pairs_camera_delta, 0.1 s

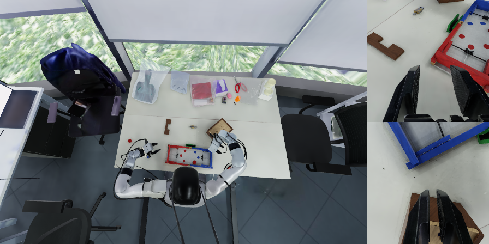R 201 149 1051, -18 40 90, -84 -54 8, 8. L -170 168 1025, 79 -21 58, 44 85 -29, 37. Camera 1122, 1 -32 -95

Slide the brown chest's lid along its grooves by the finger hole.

R: position x=+4 y=-29 z=-7 rotation rx=+3.2 ry=+0.7 rz=+11.4 grip=-8 | L: position x=+0 y=+0 z=+0 rotation rx=+0.0 ry=-0.1 rz=+0.0 grip=+1
